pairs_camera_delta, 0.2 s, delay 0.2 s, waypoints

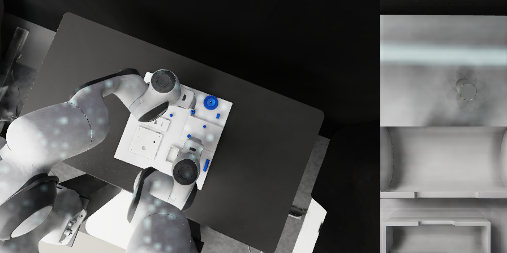R -12 139 878, 0 5 100, 36 -93 5, 60. L -74 -112 893, 0 5 100, 94 35 -2, 8. Camera 910, 0 -5 -100

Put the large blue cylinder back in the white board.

R: rotation rx=-0.1 ry=+0.1 rz=-0.9 grip=-35 | L: position x=+0 y=+4 z=+4 rotation rx=+0.3 ry=+0.1 rz=+0.7 grip=-8
